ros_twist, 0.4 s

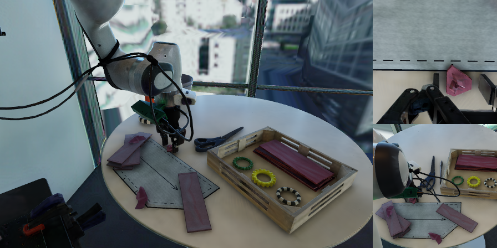R 572 132 12, -2 0 -100, -5 100 0, 54. Camera 202 -431 463, 54 69 -47, 78 -62 -1

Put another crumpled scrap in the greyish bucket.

twist: {linear: {x: -0.001, y: 0.000, z: 0.000}, angular: {x: 0.00, y: 0.00, z: 0.01}}
gripper: {position: 0.014}
